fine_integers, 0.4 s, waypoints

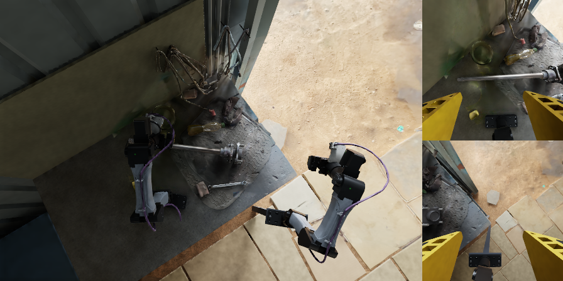R 268 -350 312, 47 -1 -88, 2 -100 2, 93. L 271 349 309, 47 -1 -88, -2 -100 0, 93. Camera 60 90 1340, 21 3 -98, 16 -99 0
26837,-35040,31245,30355,376,7584,9300,27091,34937,30946,30450,-272,7617,9300

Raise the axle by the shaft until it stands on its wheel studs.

26837,-35040,31245,30355,376,7584,9300,26513,35552,28384,30287,2038,7744,8696
